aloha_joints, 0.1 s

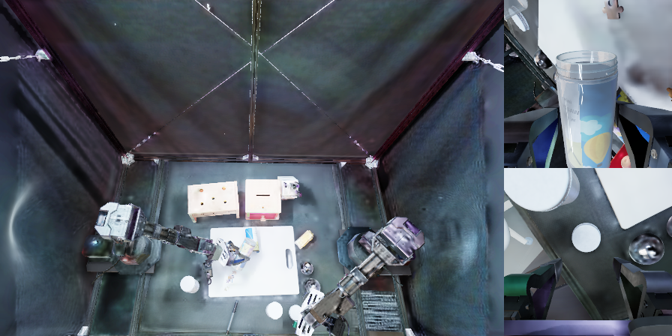R joints 40 5 20 0 63 -113, -230 -189 96, -1 1 -100, 89 -45 -2, 62. L joints -2 9 50 7 -26 121, -29 22 67, -10 -83 -55, 62 39 -69, 45. Camera -229 18 1237, 45 -2 -89, 1 -100 2
[-0.039, 0.162, 0.868, 0.122, -0.459, 2.105, 0.72, 0.699, 0.080, 0.347, -0.008, 1.107, -1.969, 0.99]

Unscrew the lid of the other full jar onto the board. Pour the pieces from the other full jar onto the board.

[-0.056, 0.163, 0.879, 0.077, -0.472, 2.162, 0.00, 0.699, 0.080, 0.347, -0.008, 1.107, -1.969, 1.00]
